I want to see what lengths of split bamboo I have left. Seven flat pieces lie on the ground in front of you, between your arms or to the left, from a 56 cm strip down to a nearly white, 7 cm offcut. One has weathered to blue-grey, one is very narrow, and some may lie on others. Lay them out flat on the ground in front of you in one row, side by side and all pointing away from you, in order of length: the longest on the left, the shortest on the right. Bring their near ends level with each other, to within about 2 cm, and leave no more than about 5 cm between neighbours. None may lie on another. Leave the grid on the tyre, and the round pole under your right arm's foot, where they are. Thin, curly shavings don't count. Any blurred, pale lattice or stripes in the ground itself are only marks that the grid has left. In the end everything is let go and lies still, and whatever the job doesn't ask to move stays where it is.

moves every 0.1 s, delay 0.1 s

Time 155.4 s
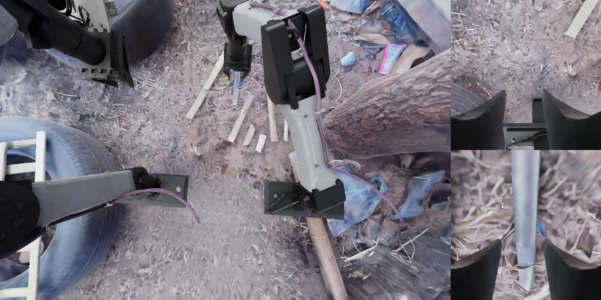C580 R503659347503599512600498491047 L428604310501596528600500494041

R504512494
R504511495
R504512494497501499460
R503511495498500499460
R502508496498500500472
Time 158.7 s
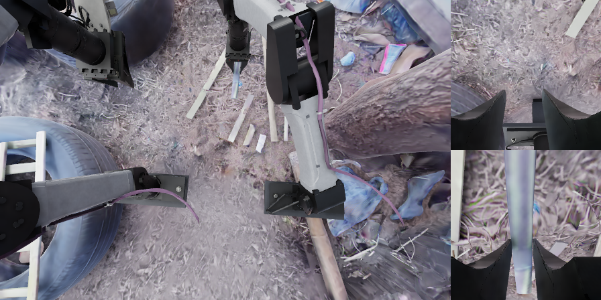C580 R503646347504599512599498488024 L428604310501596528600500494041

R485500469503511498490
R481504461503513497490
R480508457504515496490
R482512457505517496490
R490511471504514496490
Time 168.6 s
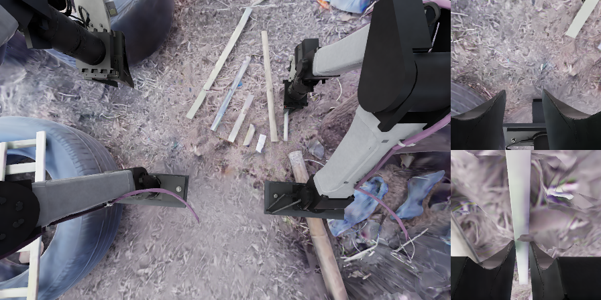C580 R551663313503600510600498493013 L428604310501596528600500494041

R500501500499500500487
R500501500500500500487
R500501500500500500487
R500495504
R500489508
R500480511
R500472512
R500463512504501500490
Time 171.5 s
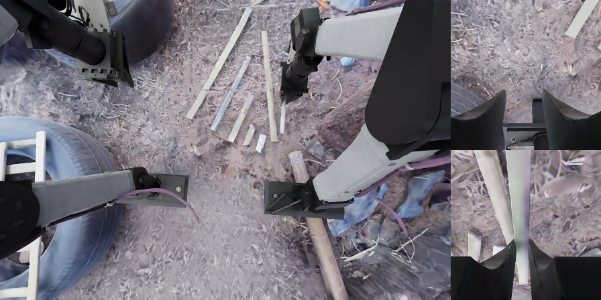C580 R540644316502599510599499488014 L428604310501596528600500494041

R465499502502512498490
R458500503503512498490
R456501503503513498490
R457503501502515498490
R462506501501514498490
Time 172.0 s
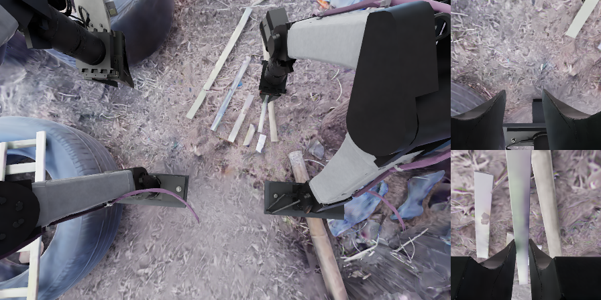C580 R524642317504599515597500477014 L428604310501596528600500494041

R462514500500514497490
R463522498499514496490
R472522497499512496490
R475526497499511497490
R479528499500511496490
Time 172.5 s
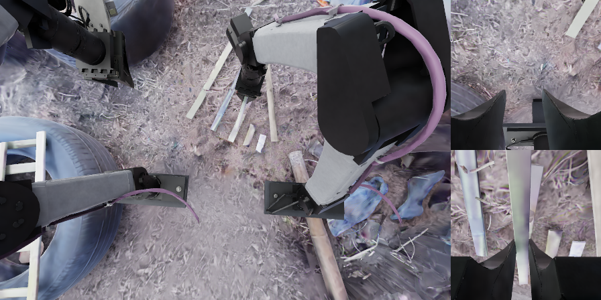C580 R509644317506599516594500466014 L428604310501596528600500494041

R483527499499508496490
R487528499499506497490
R490527501500505497490
R492527500500505497490
R494523498500503497490
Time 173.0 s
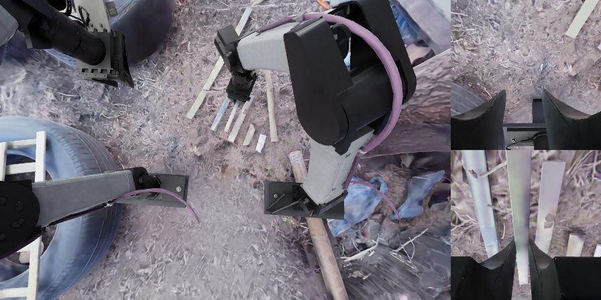C580 R503651317508598516591499459014 L428604310501596528600500494041

R496521498500502497490
R498521498499502497490
R499523496498501496490
R499524496499501496490
R498519497500501497490
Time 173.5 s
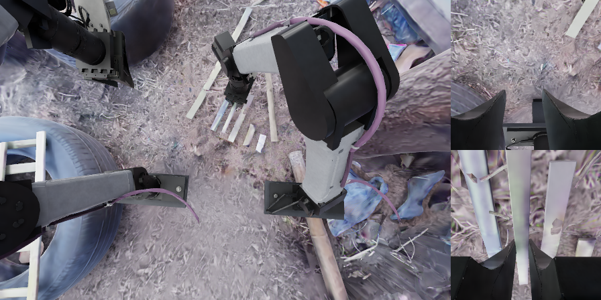C580 R502655317508598516591499458014 L428604310501596528600500494041

R499519497499501497490
R501521495498501496490
R501521495498500496490
R501518496499500497490
R501515497500500497490
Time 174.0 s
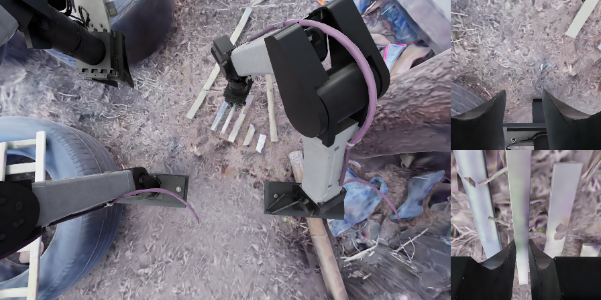C580 R501657318508598516590500457014 L428604310501596528600500494041

R501514496499500497490
R502514494498500496490
R502514494498500496490
R502512496499500497490
R501507498
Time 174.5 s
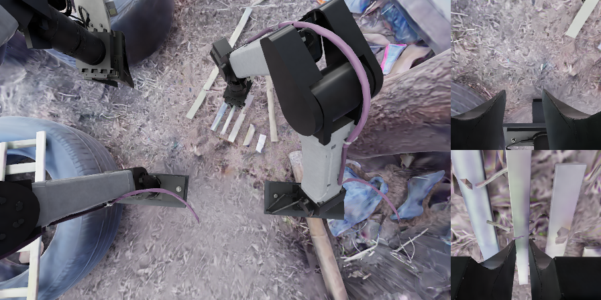C580 R502659317510598515590497457014 L428604310501596528600500494041

R501503500
R501502499
R501502498
R500502498
R500501499
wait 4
R501500499499500500514
R501500499499500500514
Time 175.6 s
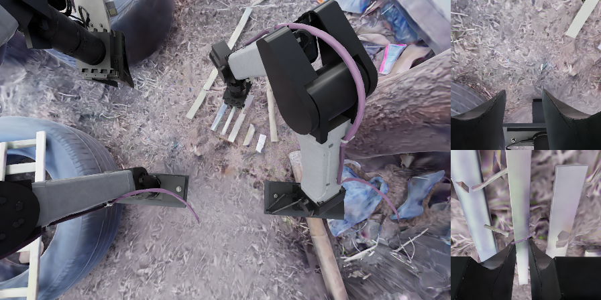C580 R502660317511598516590497457015 L428604310501596528600500494041

R501500499499500500512
hold
hold
hold
R497494504
R494488509
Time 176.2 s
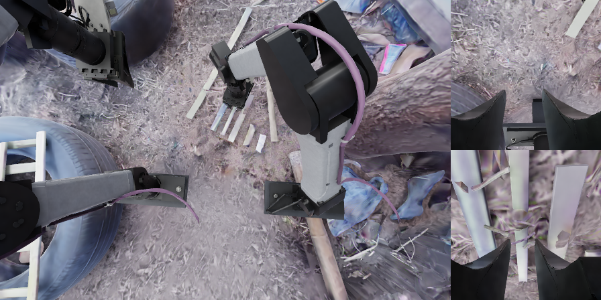C580 R502660316512598515590496457026 L428604310501596528600500494041

R495480512
R496475512503499502500
R506469511502496502524
R512460514503494503524
R519454523505489505513
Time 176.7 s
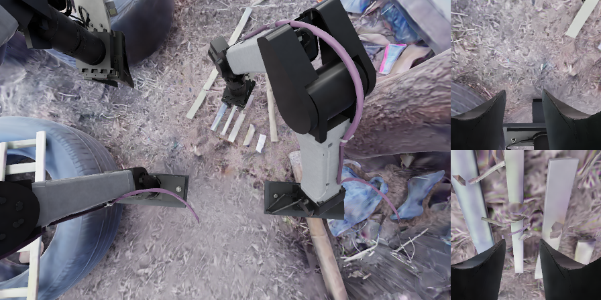C580 R504656316514598510591491460050 L428604310501596528600500494041

R525454529506486506500
R524461526505486505500
R528471523503483504500
R530477522502481504500
R530478522503481504500
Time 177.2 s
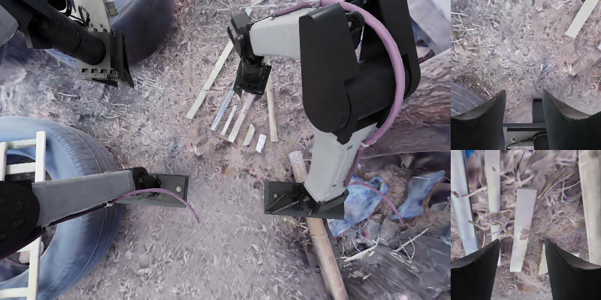C580 R516648323510599512596493473050 L428604310501596528600500494041

R530481522503481504500
R527484521503482504500
R523486520504483504500
R514488515503487503500
R511492511502489503500
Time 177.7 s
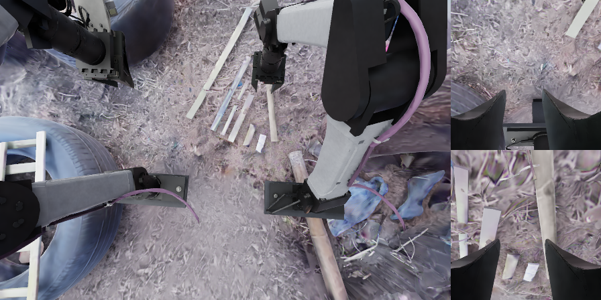C580 R529646328507599512599494490050 L428604310501596528600500494041

R510494513503491503500
R511496511502492503500
R511497512502493503500
R508498512502494503500
R505501511502495503500
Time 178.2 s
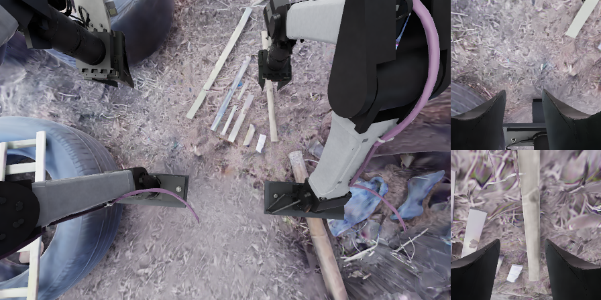C580 R533646330505599512600495498050 L428604310501596528600500494041

R504502510502496503500
R504503510502496503500
R504502510502497503500
R502500509502498502500
R500497509503498502500
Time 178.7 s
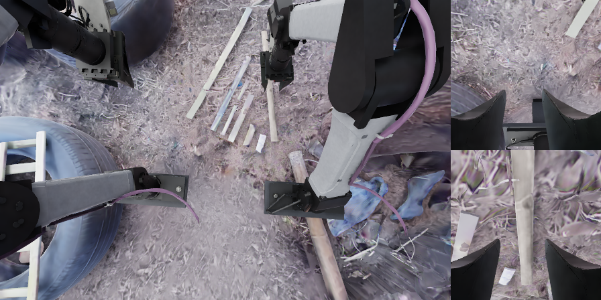C580 R535649330505599511600495502050 L428604310501596528600500494041

R499496509503499502500
R499496509503499502500
R499496509503499503500
R499496507502499502500
R500497504
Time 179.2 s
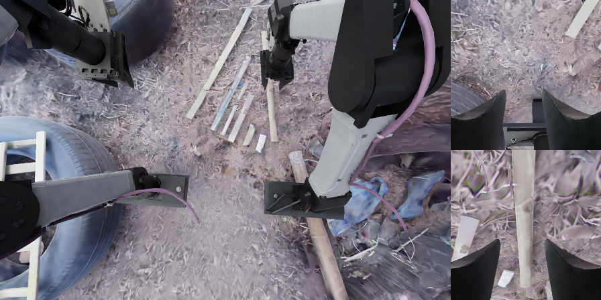C580 R535648332503599513600496503050 L428604310501596528600500494041

R500498502
hold
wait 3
R501507499
R502515498
R502522497
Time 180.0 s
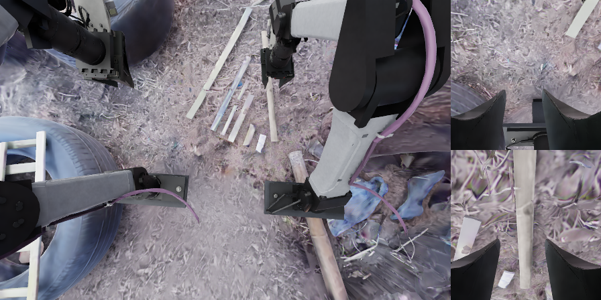C580 R534648334502599516600497503050 L428604310501596528600500494041

R503528492
R503530488496500500500
R503528487496500500500
R502524488496500500500
R501521489497500499500
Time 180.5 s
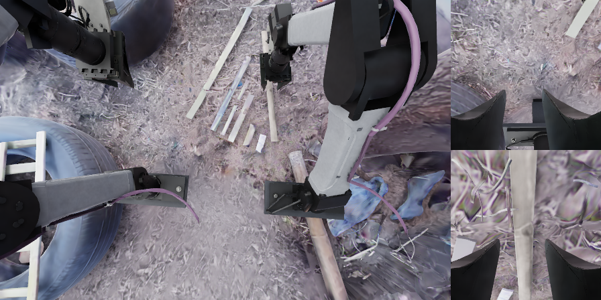C580 R535657335502599516600498503050 L428604310501596528600500494041

R501518489497500499500
R501516488497500499500
R501512488497500499500
R501510488497500499500
R501509489497500499500
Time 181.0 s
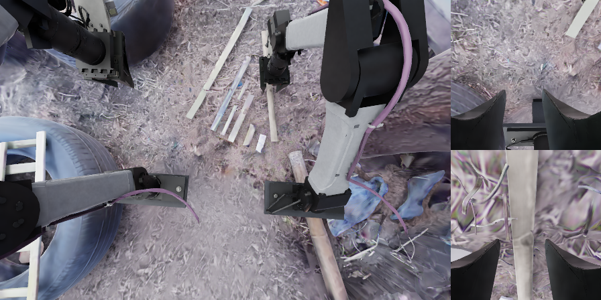C580 R535660335502599516600498503050 L428604310501596528600500494041

R501508489497500499500
R501508489497500499500
R501508490497500499460
R501507492497500499460
R501504495498500499467
R500503496499500500477
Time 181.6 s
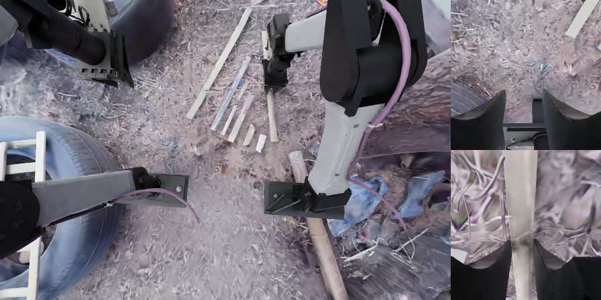C580 R535661333502599515600497503023 L428604310501596528600500494041

R501503496499500500477
R501503496499500500477
R500497500
R499491504
R499481505
R499472508
R498463510
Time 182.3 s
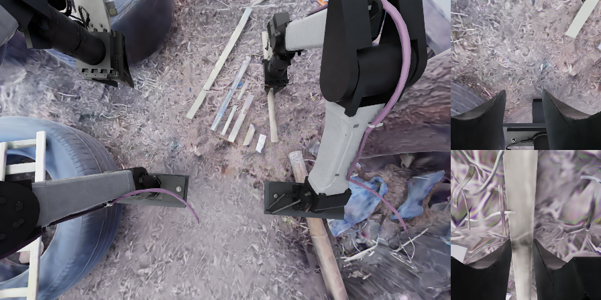C580 R536659332503599511600497503023 L428604310501596528600500494041

R497453513504500501490
R497448517507500501490
R496446523510500501490
R496455524510500501490
R497465522510500501490
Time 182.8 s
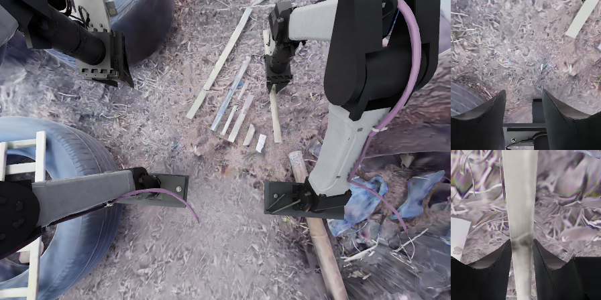C580 R536650331503600507600496503023 L428604310501596528600500494041

R498472518508500501490
R498474516508500501490
R498474517508500502490
R498474517508500502490
R497477515507500501490
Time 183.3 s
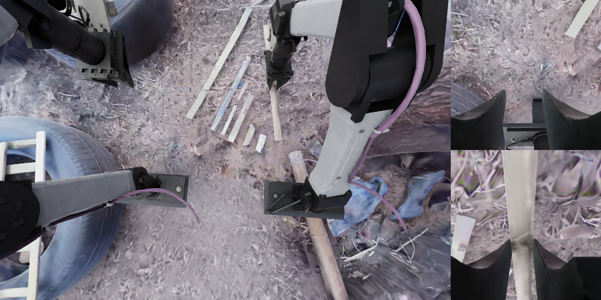C580 R535647333503599510600497503023 L428604310501596528600500494041

R498484510505500501490
R500494504
hold
R500502498
R500502499
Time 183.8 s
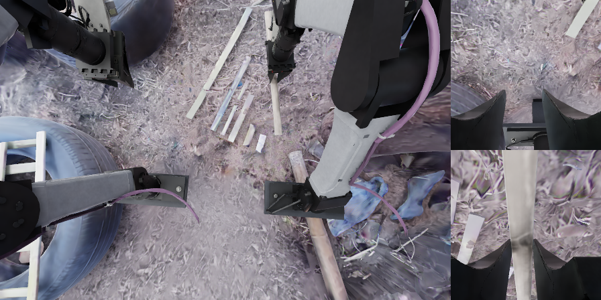C580 R535643335502599514600497503023 L428604310501596528600500494041

R500502499
R500502499
R500502499
R500502499
R500502499
R500502499
R500502499
R500502499
R500502499
R500502499
R499502499
R500502499
hold
R492499501499502500490
R484495502499505500490
R472495507499509500490
R459498510500512500490
R465503507499511499490
R466506505498513499490
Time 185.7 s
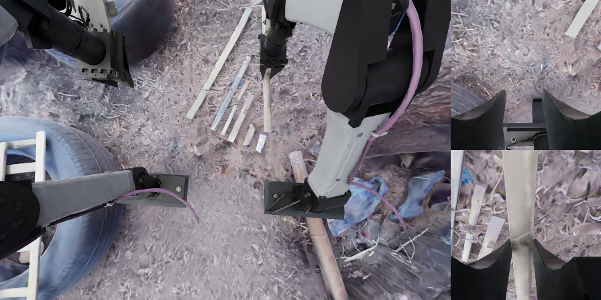C580 R524640337501599515600500496023 L428604310501596528600500494041

R467507507498515498490
R462506510499516498490
R457506509499517498490
R457506509499518498490
R462506509499517497490
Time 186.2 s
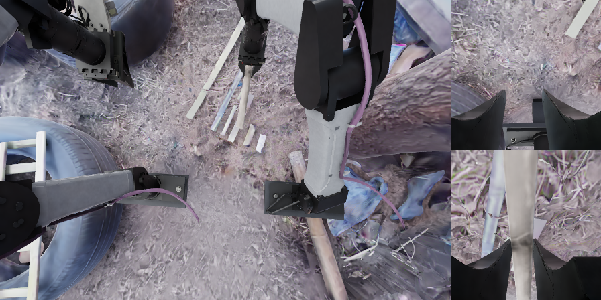C580 R509640340502599511598500480023 L428604310501596528600500494041

R464513509500517497490
R464518510500517497490
R474518506500514497490
R478525504499512497490
R482527504499510497490
